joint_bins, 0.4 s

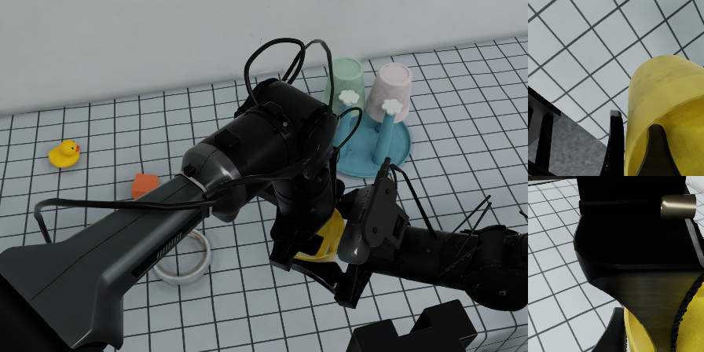R joints 53 73 -21 7 -24 -14, 222 -38 178, 60 69 -40, 79 -61 13, 72. L joints -56 100 -90 -1 70 -105, 221 -38 195, 10 -19 -98, 75 -64 20, 40. Camera -75 100 730, 58 -16 -80, -26 -97 0

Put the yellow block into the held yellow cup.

128 128 128 128 128 128 167 138 103 134 124 127 139 103
